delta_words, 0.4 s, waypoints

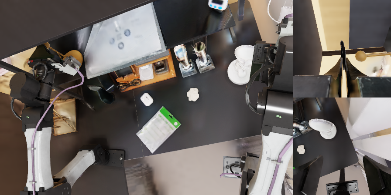R 130 692 242, 15 68 71, 98 0 -22, 76. L -578 642 379, 3 9 100, 0 100 -9, 4. Camera 1083, -30 92 25, 95 31 0

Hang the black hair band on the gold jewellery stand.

R right 0 tipaway 0 open 1 L right 3 down 24 near 1 tipaway 0 close 4
